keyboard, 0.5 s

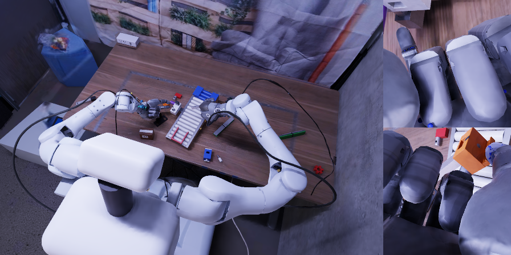R 90 1039 734, 7 54 84, 98 -20 4, 21, tips -48 -149 238, -46 -179 239, -19 -135 144, 4 -133 146, 21 -137 140. L -127 1125 815, 99 12 2, -12 99 -1, 23, tips -79 149 215, -79 181 216, -35 142 114, -14 142 110, 7 145 107. Camera 1221, 0 86 51, 100 0 0

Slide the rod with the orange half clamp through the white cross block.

R> d4 f6 s13 k3 q1 l1 x21 L> z2
